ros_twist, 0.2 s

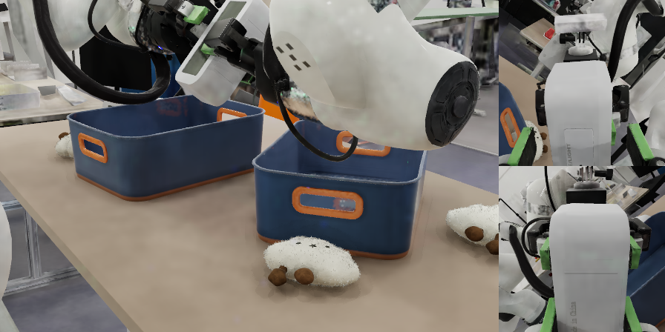R 431 -85 216, 0 100 -1, 77 0 -64, 47. L 452 -45 237, -2 -100 0, -77 1 64, 73. Camera 34 -756 327, 51 80 -30, 84 -54 1

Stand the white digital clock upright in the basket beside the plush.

right_twist: {linear: {x: 0.000, y: 0.000, z: 0.000}, angular: {x: 0.00, y: 0.00, z: 0.00}}
right_gripper: {position: 0.007}
left_twist: {linear: {x: 0.001, y: -0.027, z: -0.002}, angular: {x: 0.00, y: 0.00, z: 0.00}}
left_gripper: {position: 0.069}
